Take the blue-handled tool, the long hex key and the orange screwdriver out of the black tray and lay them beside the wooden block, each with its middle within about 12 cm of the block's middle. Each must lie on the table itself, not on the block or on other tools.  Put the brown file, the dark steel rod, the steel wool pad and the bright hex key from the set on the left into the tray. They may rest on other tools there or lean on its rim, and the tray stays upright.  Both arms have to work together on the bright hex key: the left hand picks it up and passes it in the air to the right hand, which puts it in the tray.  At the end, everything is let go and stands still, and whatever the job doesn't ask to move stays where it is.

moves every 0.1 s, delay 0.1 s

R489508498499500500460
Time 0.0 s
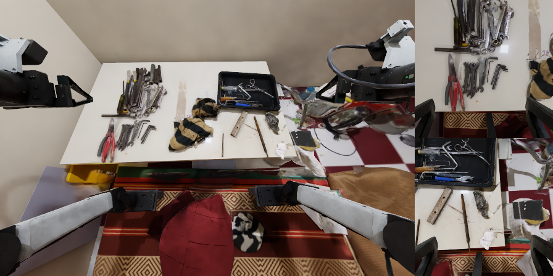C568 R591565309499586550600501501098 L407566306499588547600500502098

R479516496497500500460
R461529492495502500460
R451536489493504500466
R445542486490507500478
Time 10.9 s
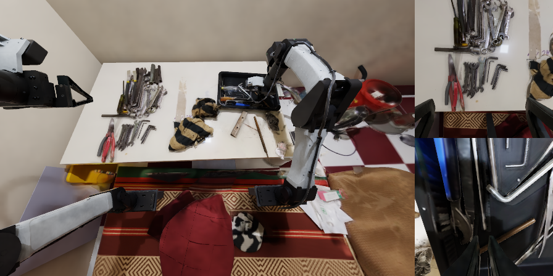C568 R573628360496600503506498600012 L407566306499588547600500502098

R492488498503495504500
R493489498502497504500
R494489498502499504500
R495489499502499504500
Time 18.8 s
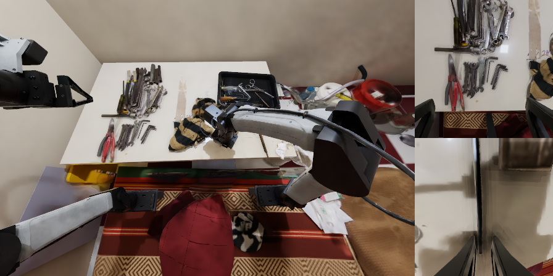C568 R520640298502600501586499450019 L407566306499588547600500502098

R498497502
R499498502
hold
hold
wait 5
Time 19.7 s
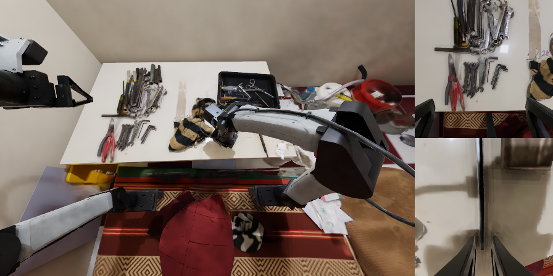C568 R519640298501600502587500450019 L407566306499588547600500502098

hold
hold
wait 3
R494477506503501503500 L504512502498501500460
R489455511505501505500 L509525504496502501460
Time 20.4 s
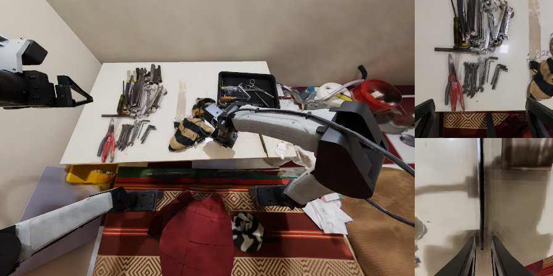C568 R519639298501600502587500450019 L407567306499588547600500502088

R490441514506490506500 L517546506491505502460
R495440514506479504500 L523559506488506504460
R510467526505463500500 L525568507484508505472
R521490542504452498500 L525573507480509506491
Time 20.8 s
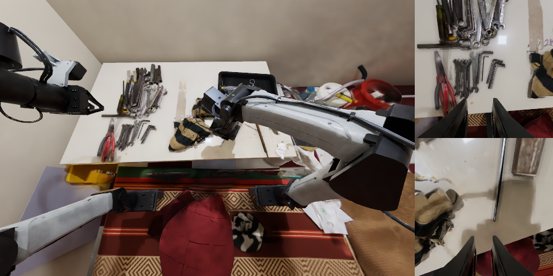C568 R516621302494600508592509462019 L414582309502592538600500495024

R530507549503445495500 L524577509478510505500
R529516547502439493500 L525579509477511505500
R526522542501436491500 L521577506480511504500
R523522542502435492500 L517576504481511504500
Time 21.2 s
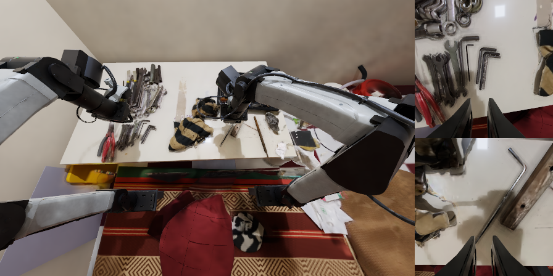C568 R526619318493599511599506509019 L423608313502599515598500482019

R521517544504434493500 L509564499486508503500
R519513546505434494500 L505553498490508502500
R518511548505435494500 L502530496494506502500
R518512549505435494500 L502514497497505502500
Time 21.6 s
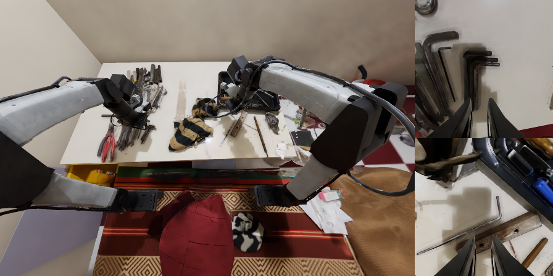C568 R534621333492599513576497564019 L426628314502600500597498476019

R521513553505436494500 L502506497499504502500
R523515555505436493500 L501504498499503501500
R521516551504445494500 L501504497499503501500
R518517544503454495500 L501504498499503501500
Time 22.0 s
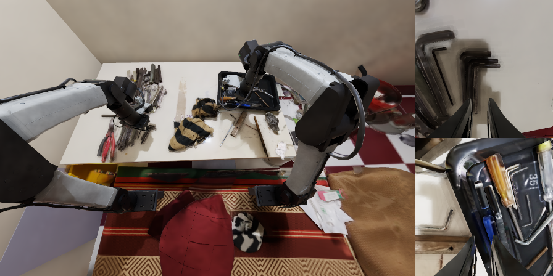C568 R541620351490598517534487593019 L426630314502600499597498475019

R508517525500469497500 L501503498
R501517509498481499500 L500502499
R498516499496490500500 L500502499
R497516497495494501500 L500502499
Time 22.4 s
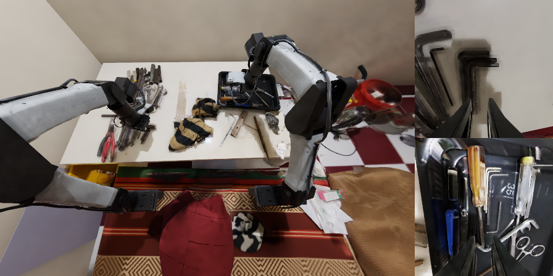C568 R547620363489597520499480598019 L426630313501600499596498473019

R497517497495497501500
R498518496494498501500
R499517496495500500500
R499509498
